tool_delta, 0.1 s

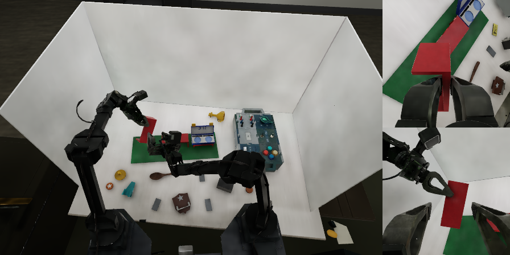R -155 816 532, -49 14 86, 78 50 37, 65. L -216 850 612, 51 86 -5, 60 -40 -69, 10. Camera 1059, 0 82 57, 100 -1 0

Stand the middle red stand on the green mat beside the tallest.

R500500500500500500501 L509527486489511485490
